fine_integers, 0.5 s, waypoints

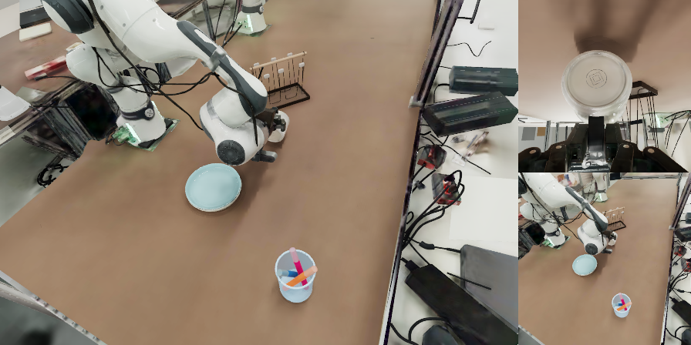R 527 116 125, -14 90 -42, -99 -16 1, 17. Camera 889 -582 738, -36 56 -75, 89 43 -11
52711,11638,12465,-16548,14211,10686,1734

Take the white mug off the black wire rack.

53153,11090,10896,-17179,14712,10068,3234
